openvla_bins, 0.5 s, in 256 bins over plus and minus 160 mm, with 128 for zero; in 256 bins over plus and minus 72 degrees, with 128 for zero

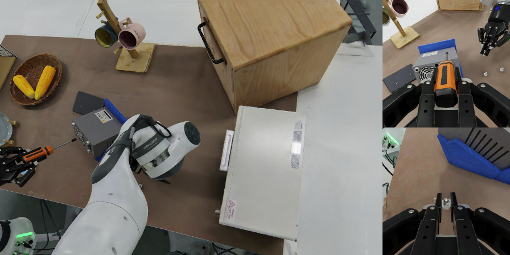R -219 122 910, -66 31 69, 24 -78 58, 14. L -473 84 773, 71 -41 57, 62 75 -23, 27. Camera 924, -18 -35 -92

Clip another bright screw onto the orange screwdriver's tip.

109 118 109 101 129 151 0 128 128 128 128 128 128 0
